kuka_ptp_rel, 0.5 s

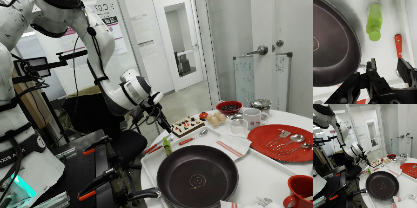R joints 52 53 -33 -130 -42 193 96, 485 163 155, 29 -13 -95, 37 93 -2, 39. Camera 259 -473 548, 28 90 -34, 89 -38 -27

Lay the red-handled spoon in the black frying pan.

PTP_REL {A1 -37.24, A2 7.53, A3 35.99, A4 21.67, A5 9.90, A6 -27.16, A7 -39.03}
GRIP(25.8)
